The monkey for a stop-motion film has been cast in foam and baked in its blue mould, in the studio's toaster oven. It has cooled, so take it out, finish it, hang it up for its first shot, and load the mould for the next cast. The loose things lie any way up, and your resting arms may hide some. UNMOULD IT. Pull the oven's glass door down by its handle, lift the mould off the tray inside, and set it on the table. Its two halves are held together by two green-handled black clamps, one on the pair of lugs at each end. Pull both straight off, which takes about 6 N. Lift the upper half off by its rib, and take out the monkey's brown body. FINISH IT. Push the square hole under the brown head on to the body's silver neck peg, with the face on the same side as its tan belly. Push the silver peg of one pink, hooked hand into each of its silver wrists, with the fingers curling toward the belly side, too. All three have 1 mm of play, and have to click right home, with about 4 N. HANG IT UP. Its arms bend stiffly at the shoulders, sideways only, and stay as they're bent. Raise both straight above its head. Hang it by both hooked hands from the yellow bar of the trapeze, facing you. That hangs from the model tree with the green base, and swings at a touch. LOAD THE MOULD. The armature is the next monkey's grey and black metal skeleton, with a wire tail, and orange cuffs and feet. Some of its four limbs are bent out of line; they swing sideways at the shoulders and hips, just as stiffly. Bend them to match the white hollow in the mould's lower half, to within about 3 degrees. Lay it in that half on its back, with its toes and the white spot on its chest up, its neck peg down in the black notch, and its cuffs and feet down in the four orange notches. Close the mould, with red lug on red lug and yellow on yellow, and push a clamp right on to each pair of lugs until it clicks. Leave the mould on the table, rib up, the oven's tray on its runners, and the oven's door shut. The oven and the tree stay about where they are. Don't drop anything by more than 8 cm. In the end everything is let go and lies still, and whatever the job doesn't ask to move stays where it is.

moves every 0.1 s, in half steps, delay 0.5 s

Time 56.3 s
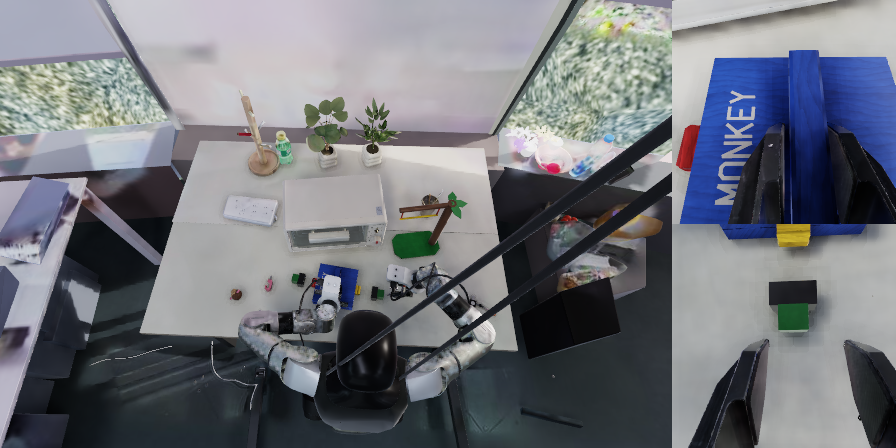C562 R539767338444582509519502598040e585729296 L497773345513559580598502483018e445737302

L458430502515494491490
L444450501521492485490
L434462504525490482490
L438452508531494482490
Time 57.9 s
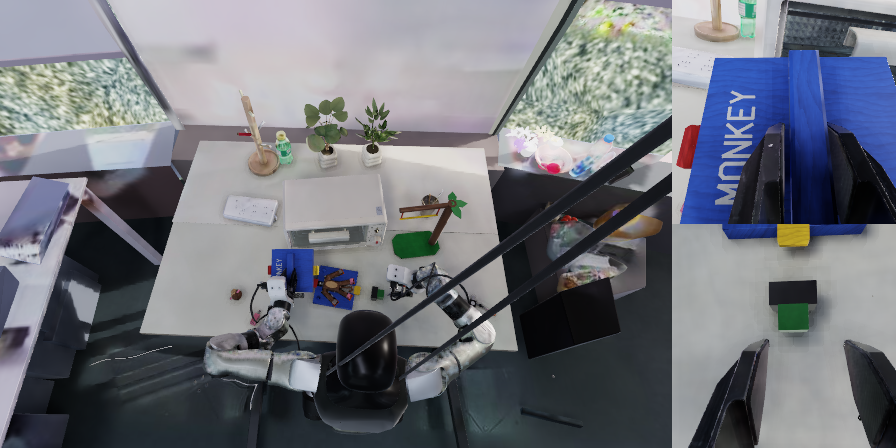C562 R539767338444582509519502598040e585729296 L463748348509521597599484495018e433713282

L426524538490490507490
L438536544483492509490
L453544549475494512490
L459552553469496516490
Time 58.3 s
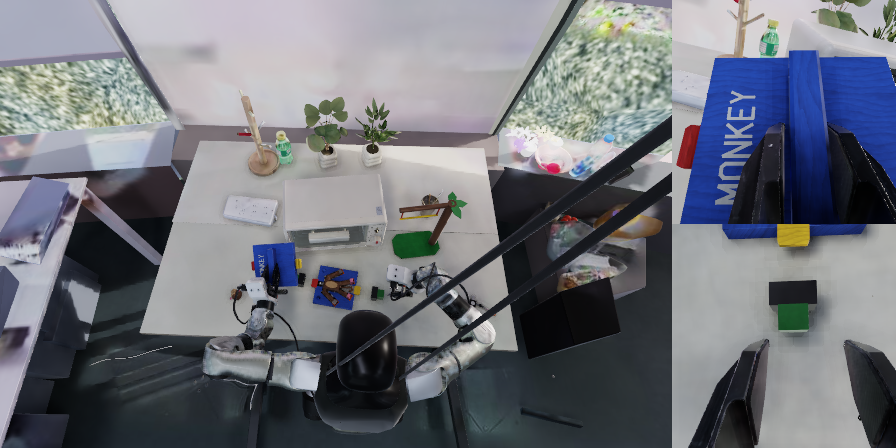C562 R539767338444582509519502598040e585729296 L450743350505507600597476497018e433712281

L470542540473496514490
L464546540473496516490e498528508
L465548546471496518490e501538514
L469532544477498517490
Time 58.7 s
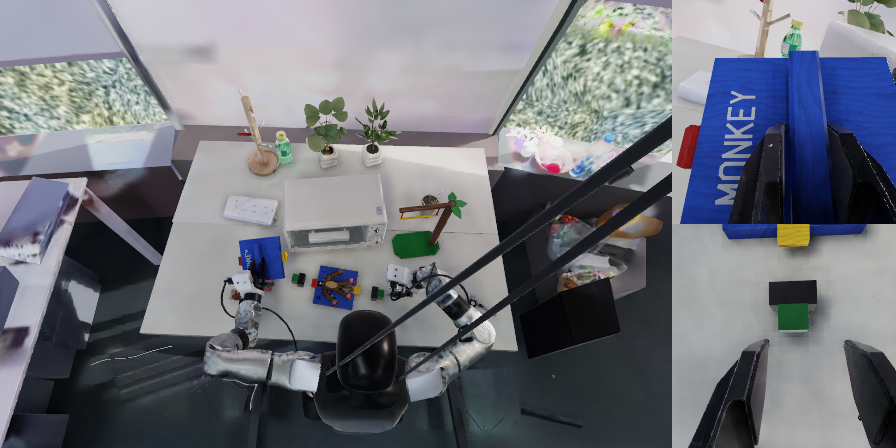C562 R539767338444582509519502598040e585729296 L441746355502510599597476501018e433713282

L465522544479496517490
L464526542479496517490
L466536538475496516490
L467524520483496513490
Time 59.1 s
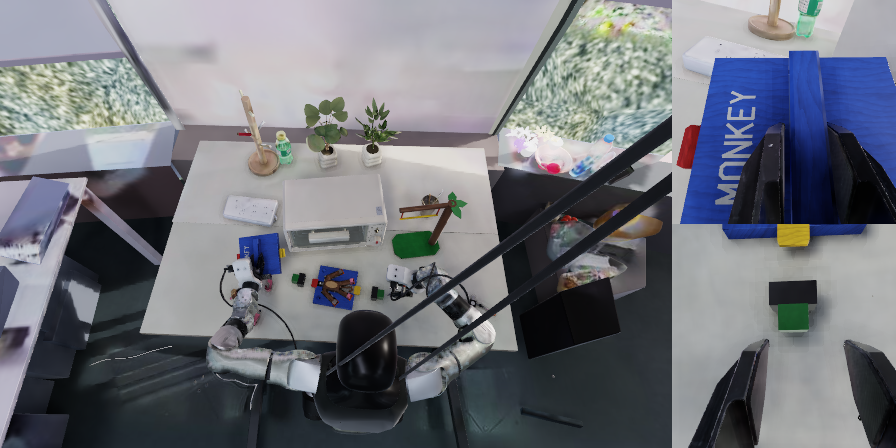C562 R539767338444582509519502598040e585729296 L437757364500531595598482505018e433718285

L467522512485496511490
L471518516489496511490
L475516520488498509490
L473512514490496509490
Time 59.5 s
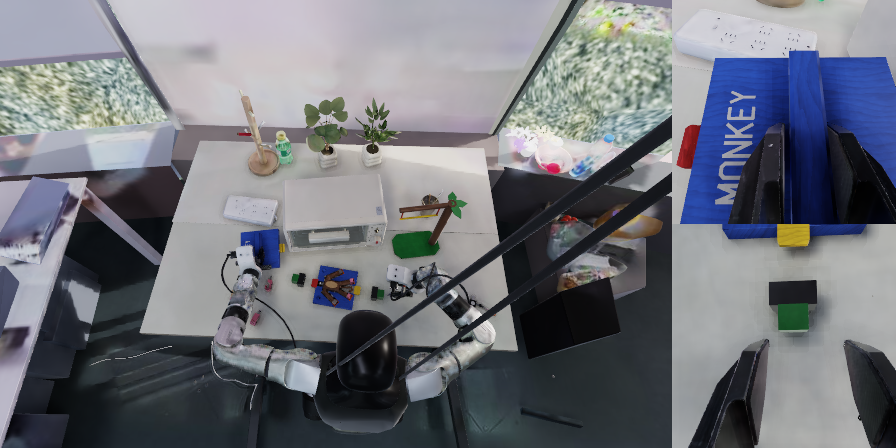C562 R539767338444582509519502598040e585729296 L435763372499543590599490506018e434724290

L475508510492496508490
L477506509494496508490
L479506511494496506490
L479506511494496506490
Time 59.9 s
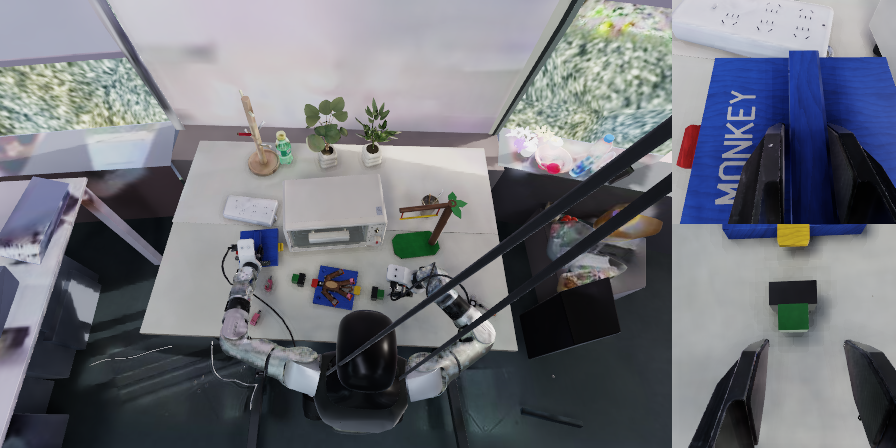C562 R539767338444582509519502598040e585729296 L433768376497552585600495506018e437726295

L479504509494496506490
L480500505496496506490
L482496501
L486494501
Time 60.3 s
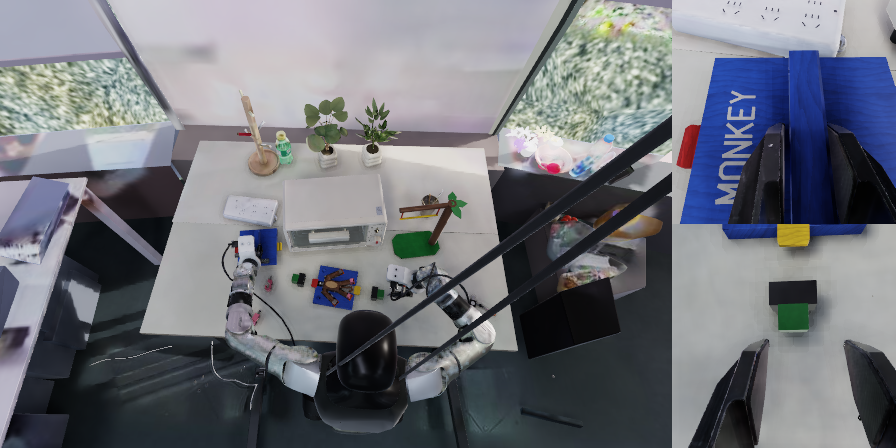C562 R539767338444582509519502598040e585729296 L432771378496557582600498507018e439728299

L488492503
L488492503
L488490503
L492492500
